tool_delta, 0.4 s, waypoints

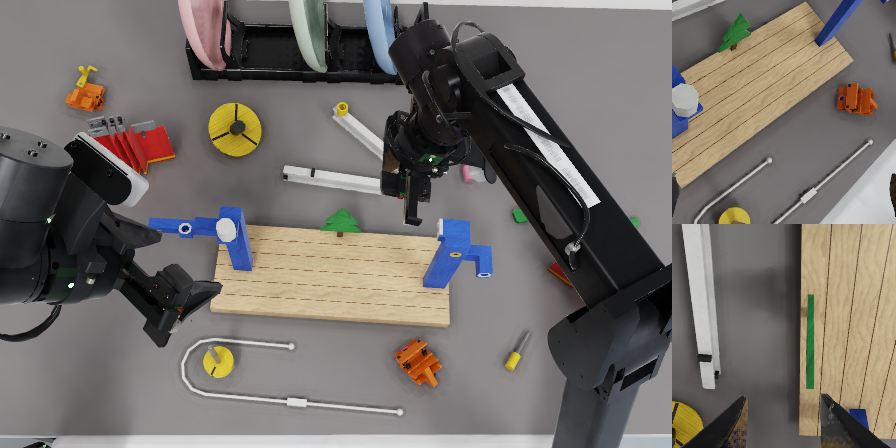R 94 673 374, -25 96 9, -10 7 -99, 30. L -119 524 200, 57 76 31, 71 -26 -66, 86. Camera 853, 4 91 42, 100 -4 0

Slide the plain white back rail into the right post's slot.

R516429620496499506501 L500500500500500500500
